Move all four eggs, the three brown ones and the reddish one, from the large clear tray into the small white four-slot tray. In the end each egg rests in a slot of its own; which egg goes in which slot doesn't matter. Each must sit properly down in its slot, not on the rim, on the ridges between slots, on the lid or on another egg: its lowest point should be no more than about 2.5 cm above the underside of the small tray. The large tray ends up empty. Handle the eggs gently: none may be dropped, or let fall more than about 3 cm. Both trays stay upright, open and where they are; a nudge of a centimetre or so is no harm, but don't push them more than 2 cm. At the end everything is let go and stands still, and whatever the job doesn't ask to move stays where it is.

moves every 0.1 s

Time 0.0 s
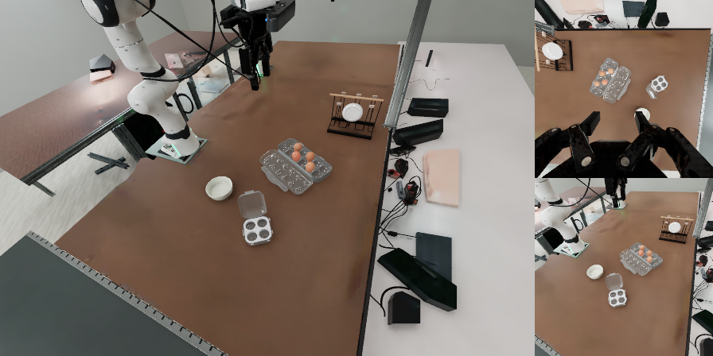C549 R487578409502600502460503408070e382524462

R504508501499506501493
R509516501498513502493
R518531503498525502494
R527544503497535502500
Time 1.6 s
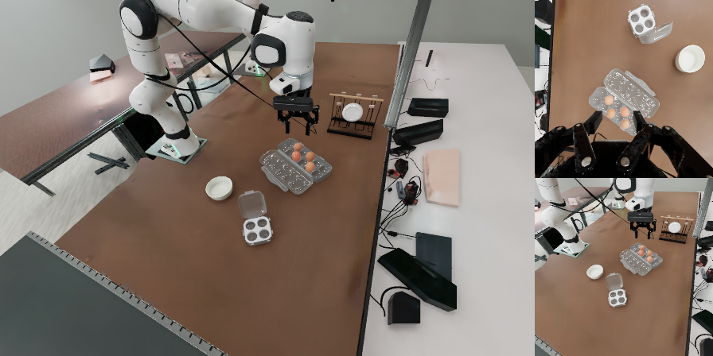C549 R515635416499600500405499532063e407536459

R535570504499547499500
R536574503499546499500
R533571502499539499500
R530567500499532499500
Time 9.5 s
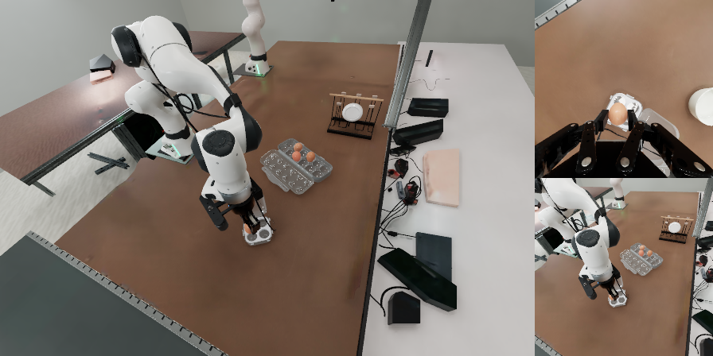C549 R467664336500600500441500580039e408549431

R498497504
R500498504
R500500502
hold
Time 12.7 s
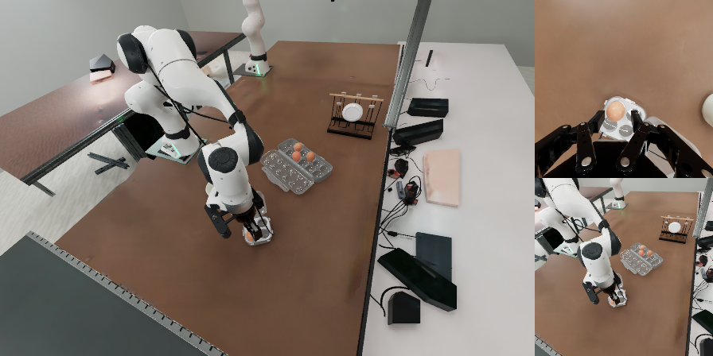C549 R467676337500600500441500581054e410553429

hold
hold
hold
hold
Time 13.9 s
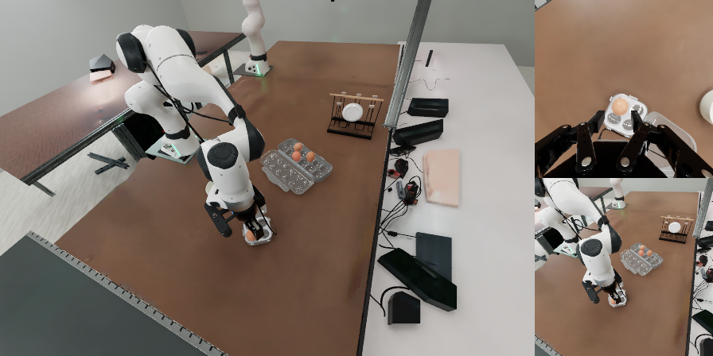C549 R469670336502600500441501581054e410552430

R526438538
R541453557500500503509
R550470569499501504509
R552486574499502504507
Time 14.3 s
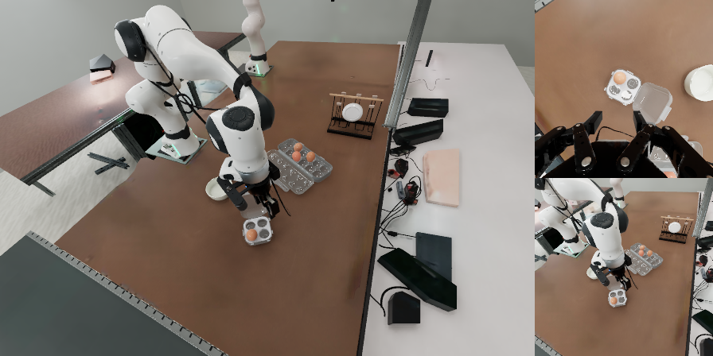C549 R484656350503600501440501580063e410547437

R549496575499502504500
R542500577499502504500
R537499577499502503500
R531498580498503503500
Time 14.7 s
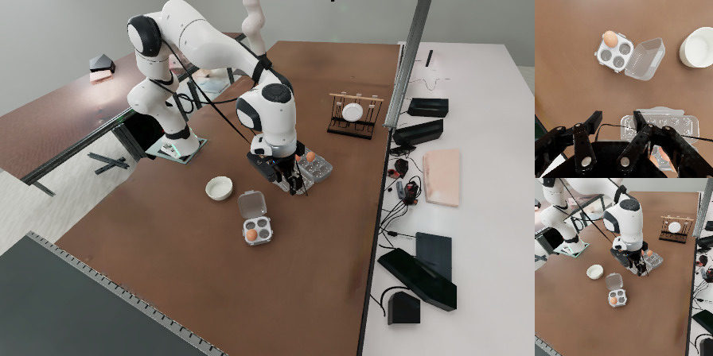C549 R502656372501600502439499579063e414546446

R526496583498503502500
R519495586498502501500
R515495588498502501500
R508496589497502500500
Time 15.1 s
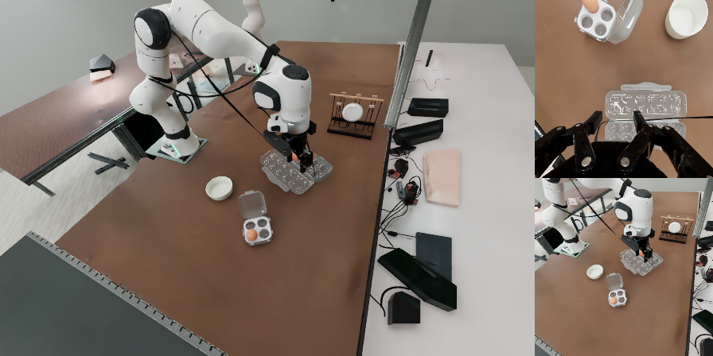C549 R512656398500600503439498579063e416543455

R504497590497502500500
R500505589497502500500
R498512588497502500500
R495526571497502499500
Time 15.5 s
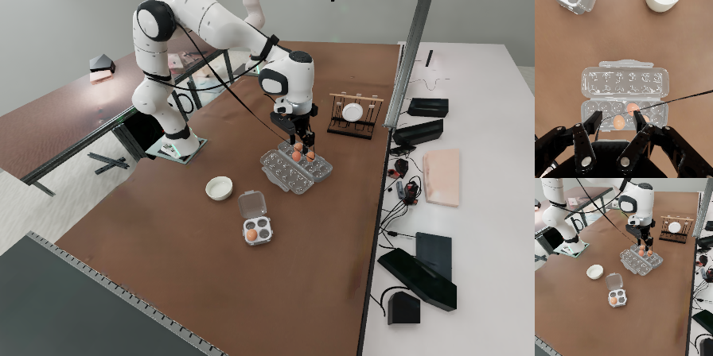C549 R517659426499600503439497579063e414540463

R494537555497502499500
R491537531497503499500
R491533513497503499500
R492521502497503499500
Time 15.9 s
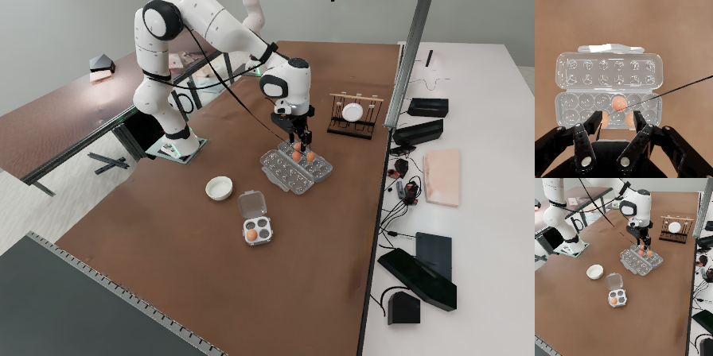C549 R516669437499600502439498579063e416541467

R494511499498502499500
R496503500498502499500
R497500500498502498500
R497499500498502498500
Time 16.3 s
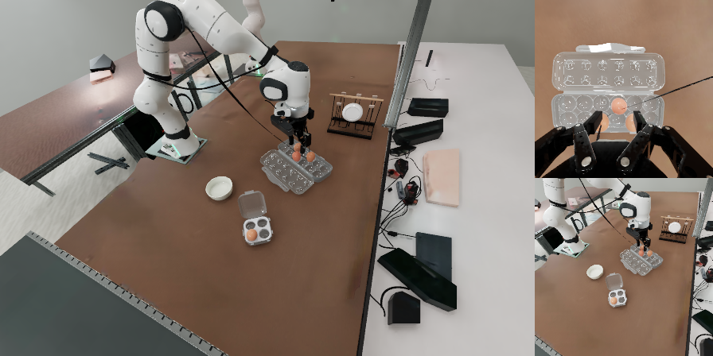C549 R516670436499600501439498579063e416541467

R496500500498502499500
R495500501
R495499501
R496497501
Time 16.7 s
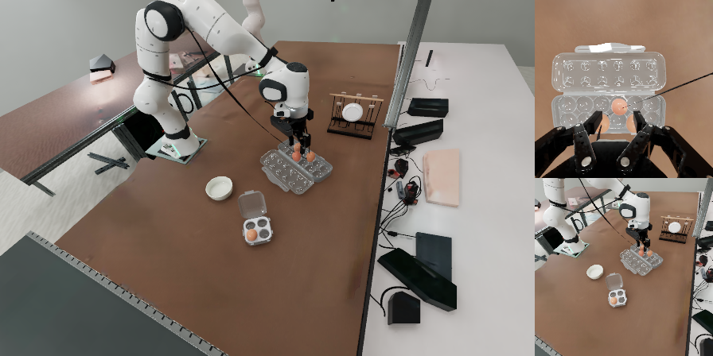C549 R515671436500600501441499581063e416541467

R497496501
R497496500
R498498499
hold
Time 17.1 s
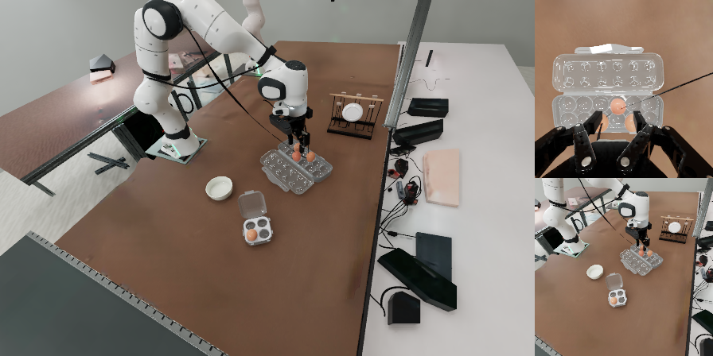C549 R515670437500600500441500581063e415540467

hold
hold
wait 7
R502510500
R503519500
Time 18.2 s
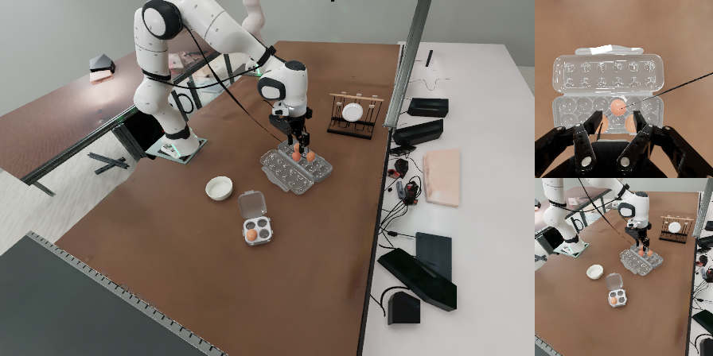C549 R514671437500600500441500581063e415540468

R503526500
R503531500
R503527501
R504522503
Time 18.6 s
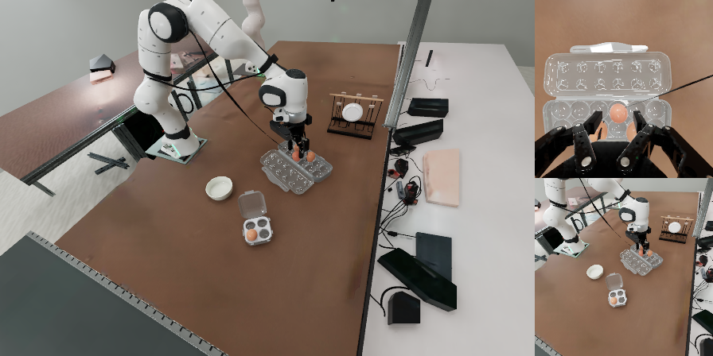C549 R514678435499600498441501581063e419543468

R504514504
R505508505
R505504505503499498500
R505502506503499498500
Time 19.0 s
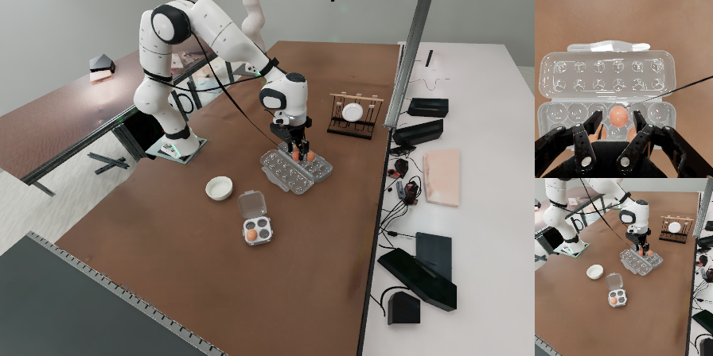C549 R514680435499600497441501580063e420544468

R505502506503499498460
R504503506503499499460
R504503506503499499460
R503503505502499499460
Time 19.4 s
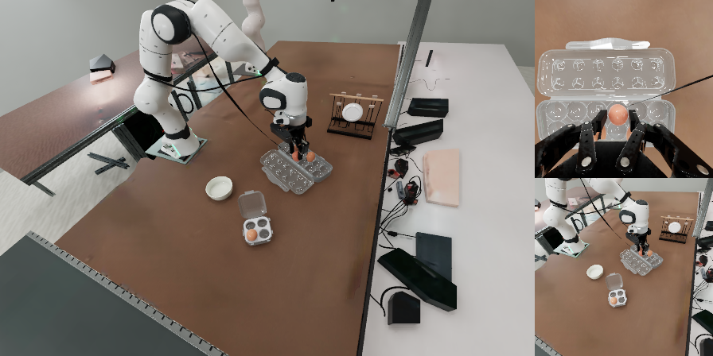C549 R514680436500600499440501580043e420544468

R502503502502499499460
R502502501501500500460
R502502501501500500460
R502502501501500500460
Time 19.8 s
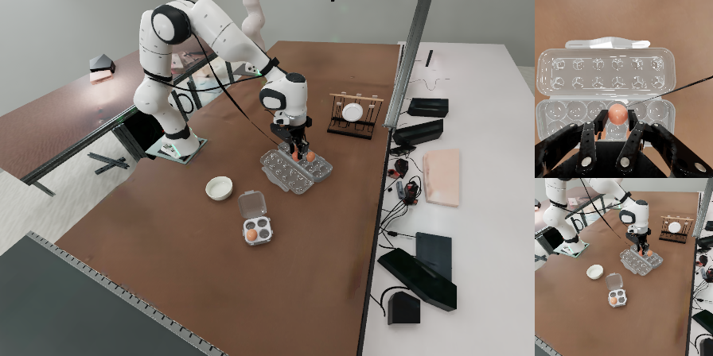C549 R515681436500600499440501580041e420544468

R502502501
R502502501
R502502501
R502502501
R502502501
R502502501
R502502501
R502498501
R502494501
R502482501
R502471501
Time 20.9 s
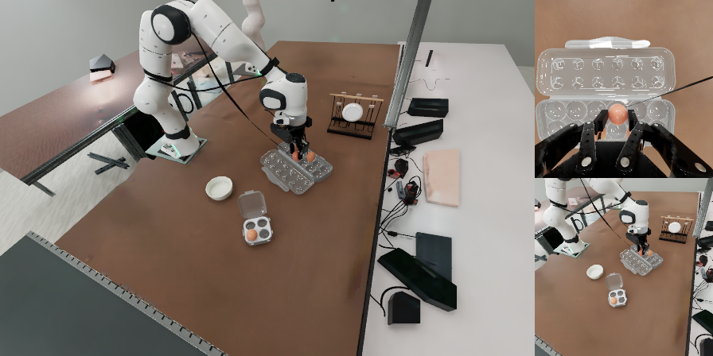C549 R515680436500600499440501580041e419544467

R501453501
R498438500
R491434480500501501490
R483435458500502502490
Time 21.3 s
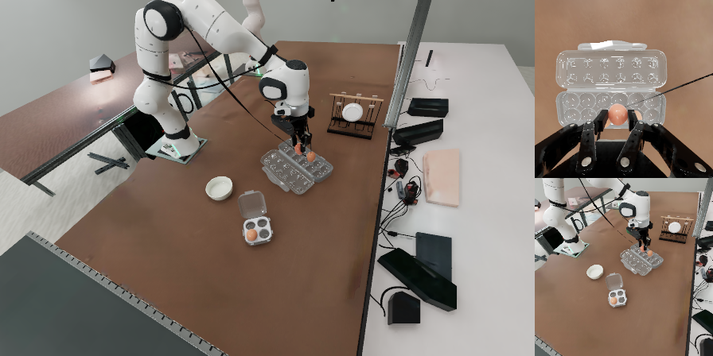C549 R518667435503600501441501580041e415540467

R475451431499504503490
R470467414499504504490
R468481406499505504490
R469490406499505504490
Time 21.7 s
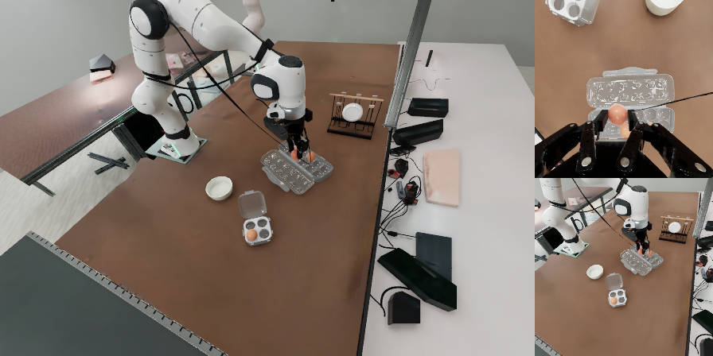C549 R511658411503600500445501583041e411538460

R469494410499505504490
R471496413500505503490
R469497415500505503490
R466497416501505503490
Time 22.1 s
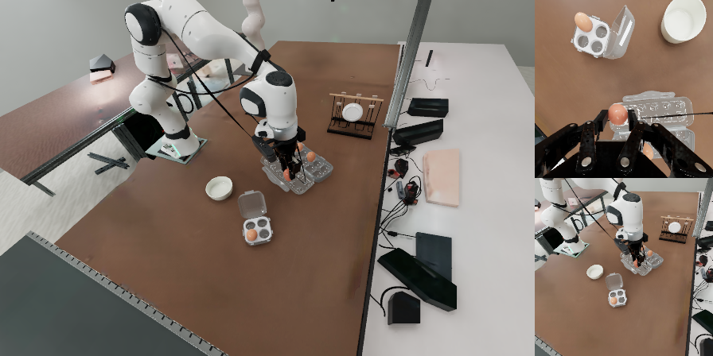C549 R502658384503600499449502586041e411541452

R462496417501505503490
R459496418501505503490
R456497419501505503490
R455499420501505503490
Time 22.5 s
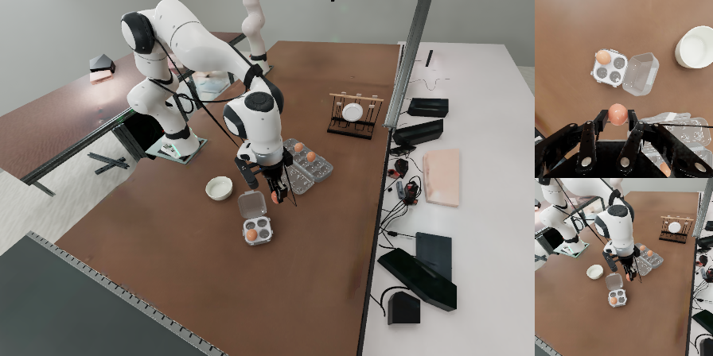C549 R489658359503600499454502589041e411545443

R459505429501505503490
R464510437501504503490
R477514457501503503490
R487516473501501503490
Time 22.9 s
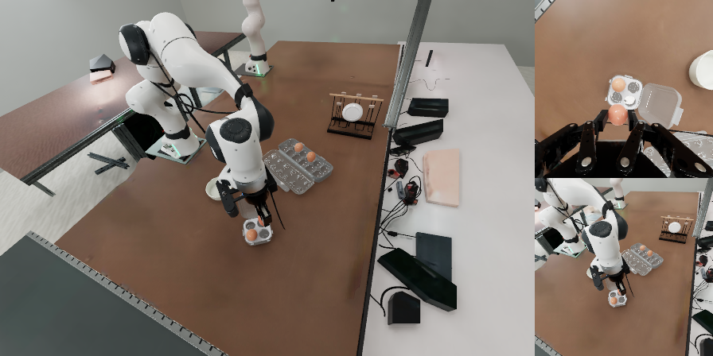C549 R479662341503600500458501591041e412550435

R496510488500500503490
R500502495
R501496497
R501492497
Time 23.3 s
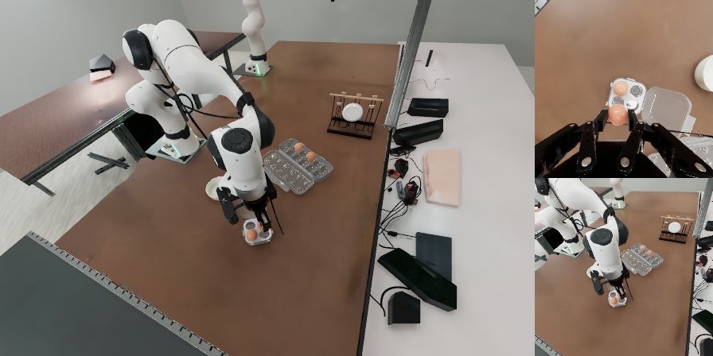C549 R478666340502600500458501591041e413553433

R500492498
R500493498
R498494499
R497496500
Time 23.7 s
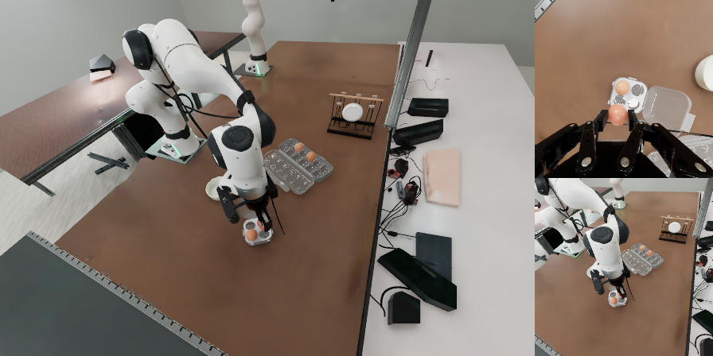C549 R479664339502600499457501590041e413553433

R496498500
R497500500
R498501500
hold
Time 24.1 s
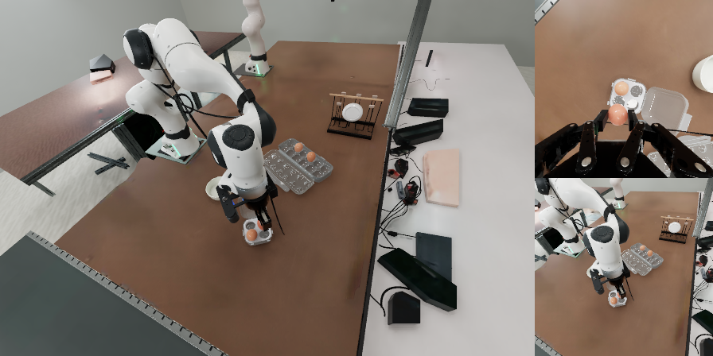C549 R478664339500600500457500590041e413553433

hold
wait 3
R499509500
R497518501
R497525501
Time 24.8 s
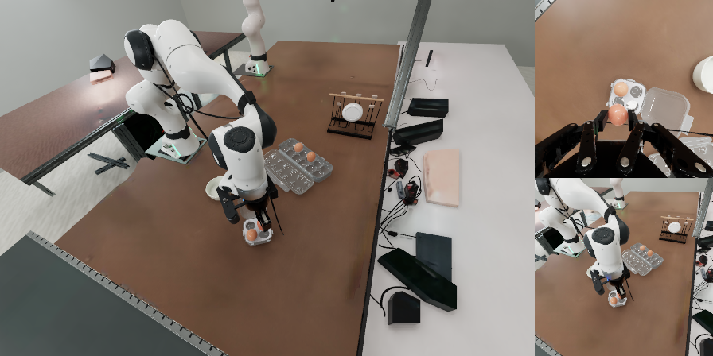C549 R478666340499600500457499590041e414554433

R498528500
R500526499
R502523499
R503518499499500497490
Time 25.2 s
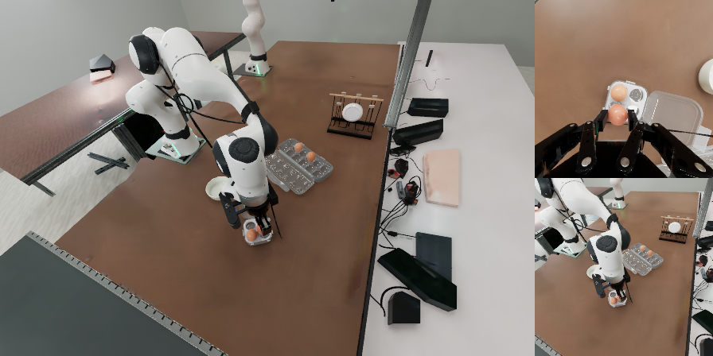C549 R476673340497600500457498590041e416556432

R504514499499500497490
R504509500499500496490
R505507500499500496490
R505505500500500496490
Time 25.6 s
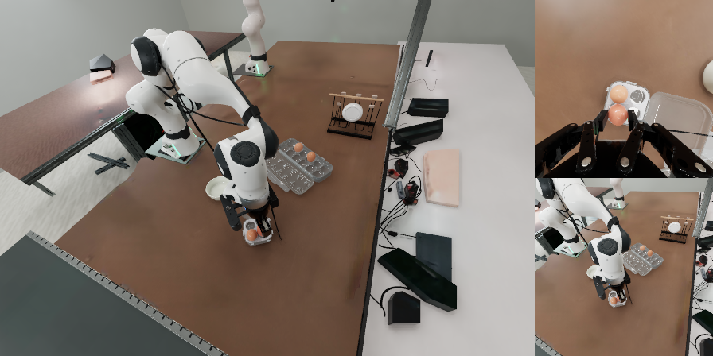C549 R476675339497600500458498591041e417558431

R504504500500500496490
R504504500500500496514
R504504500499500496513
R504504500499500496513
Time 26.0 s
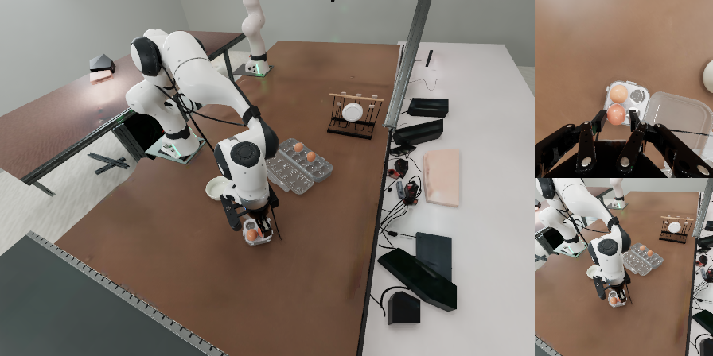C549 R476676339497600500458499591049e417558431

R504504500499500496508
R503503501500500497500
R501502502
R500500502
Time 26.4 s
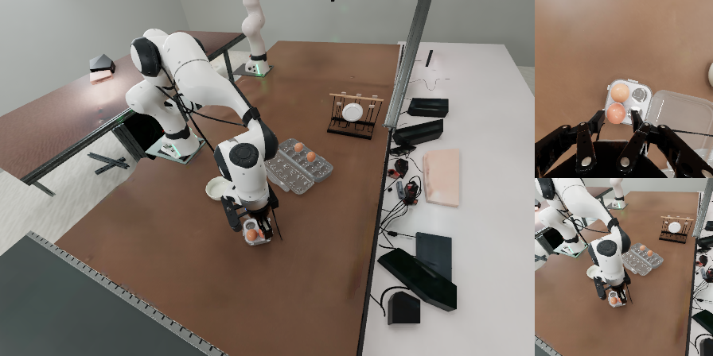C549 R477677339499600500458500591054e417558431

hold
R500498502
R500497502
R500497502
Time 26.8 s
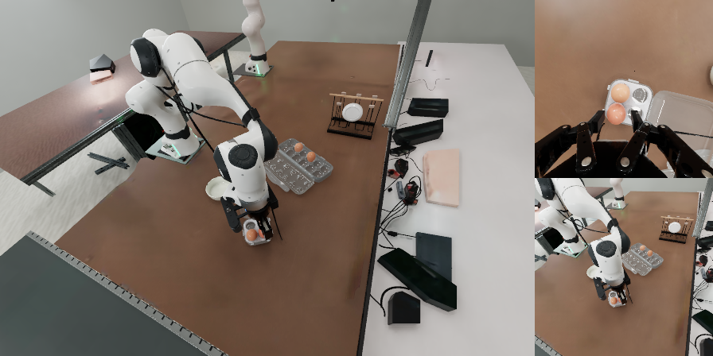C549 R478677339500600500458500591054e416558431

R500497502
R499498502
R499498502
R499499501
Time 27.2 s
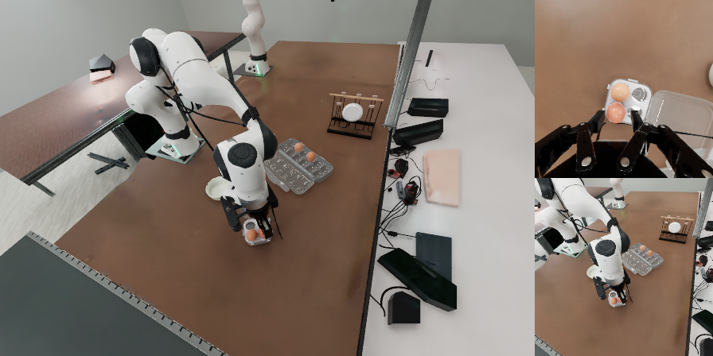C549 R478676339500600500458500591054e416557431

hold
R499493501
R499486501
R501468504
R503453507
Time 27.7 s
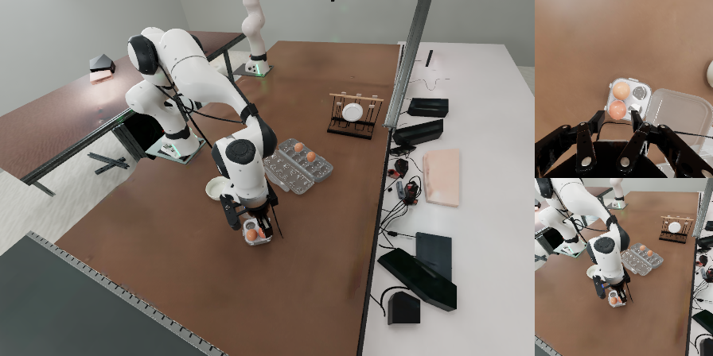C549 R479672339502600499458501591054e415555432

R519454529501498502509
R533461548500496503509
R546477565500496504506
R552490574500497505500
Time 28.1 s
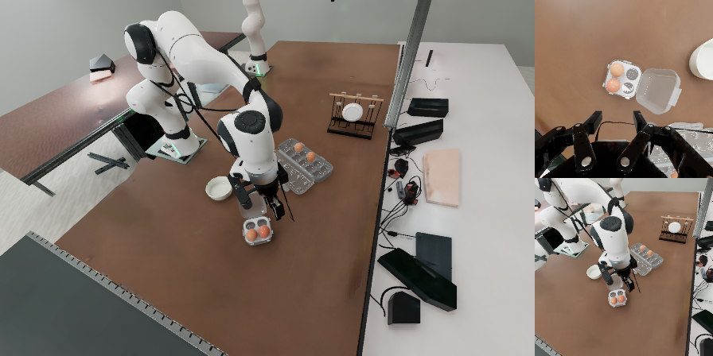C549 R490660352504600501453501588063e414550438

R551499576499497505500
R547502574499498505500
R543502572499498504500
R541500571498498503500
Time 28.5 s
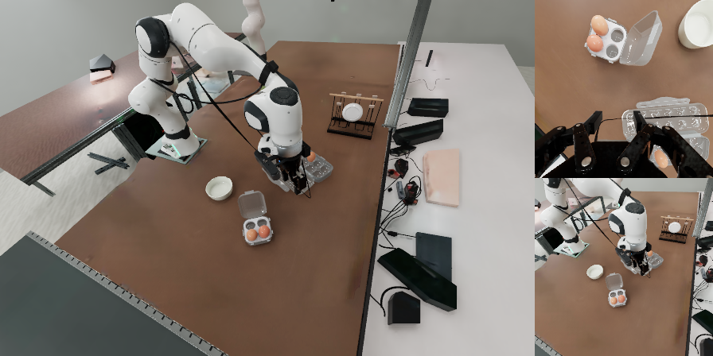C549 R507661377502600502447499585062e418548448

R538499572498498503500
R537498573497499503500
R534499575497499503500
R532499576497499502500
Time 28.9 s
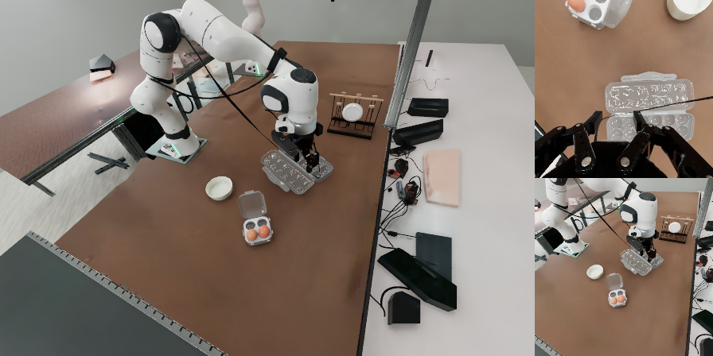C549 R520661402501600503443498582062e421547456

R530503576497498502500
R529506575496498502500
R525516564496499501500
R522524554496500501500
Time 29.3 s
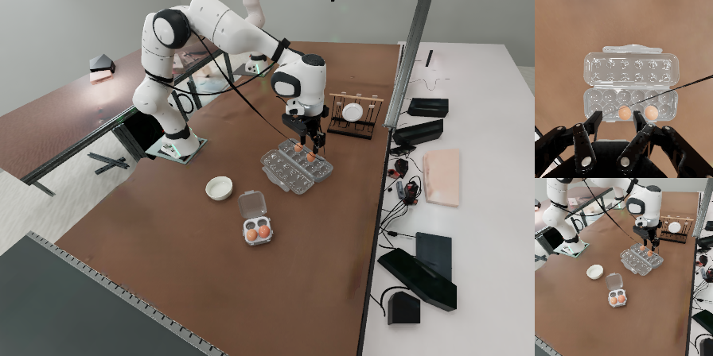C549 R528662428501600504439498579062e423547464

R515529530496501501500
R510532511496502501500
R506525496496503501500
R505517490496504501500
